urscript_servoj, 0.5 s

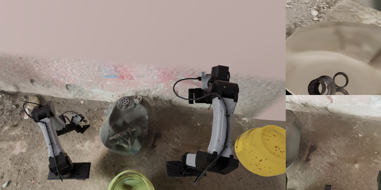R joints -12 77 97 -85 -6 -11, 270 -350 554, 43 1 -90, 0 -100 -1, 98. L joints 26 165 63 37 49 56, 380 355 27, 58 -56 -59, -68 -74 3, 91. Camera -149 -49 1232, 54 -3 -84, -2 -100 3
servoj([-0.2132, 1.3412, 1.6949, -1.4837, -0.1004, -0.1833]) # right
rq_move(0) # right
servoj([0.4519, 2.8717, 1.0925, 0.6460, 0.8619, 0.9762]) # left
rq_move(18) # left

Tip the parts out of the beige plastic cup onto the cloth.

servoj([0.4433, 2.8721, 1.0925, 0.6712, 0.8636, 0.9655]) # left
rq_move(74) # left
